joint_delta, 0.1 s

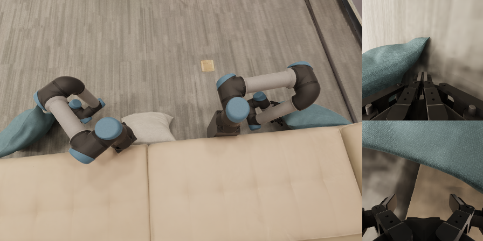R joints -348 0 120 -252 -129 -41, -4 -756 176, -61 -54 -58, -58 -19 79, 85. L joints -87 7 81 -207 -50 40, 343 912 34, -6 74 -67, 6 -67 -74, 1. Camera -294 10 1534, 30 -5 -95, -15 -99 0

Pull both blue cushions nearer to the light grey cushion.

R500472485558515526500 L500500500500500500499
